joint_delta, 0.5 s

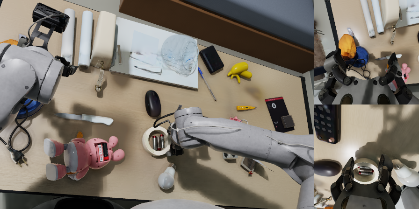R joints -3 -55 -27 -103 146 23 -73, 332 -193 17, 6 -26 -96, -97 -23 1, 75. L joints 63 -47 -68 -119 51 26 -79, 460 248 195, 57 -7 -82, -15 -99 -2, 121. Camera 135 213 836, 35 -36 -87, 4 -92 40

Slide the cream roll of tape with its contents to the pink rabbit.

R519399474520529482502499
